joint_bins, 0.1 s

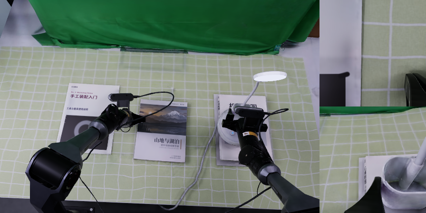R joints 15 92 -35 39 -22 -27, 398 -250 102, 83 -3 -56, -4 -100 1, 70. L joints -24 110 -62 7 29 -32, 372 152 15, 30 -8 -95, 5 -99 10, 0. Camera 54 17 949, 38 2 -93, 8 -100 1

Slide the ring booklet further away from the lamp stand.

128 128 128 127 127 129 75 128 128 129 143 129 120 0
